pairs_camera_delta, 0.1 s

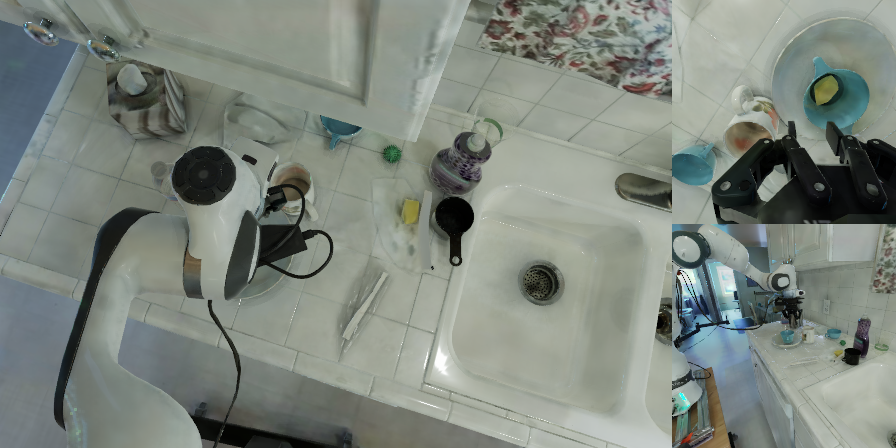R -148 -14 856, -1 11 99, -94 35 -5, 40. Camera 1191, 0 -22 -97

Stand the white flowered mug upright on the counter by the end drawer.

position x=+37 y=-21 z=+5 rotation rx=+6.8 ry=-1.9 rz=+5.4 grip=+1
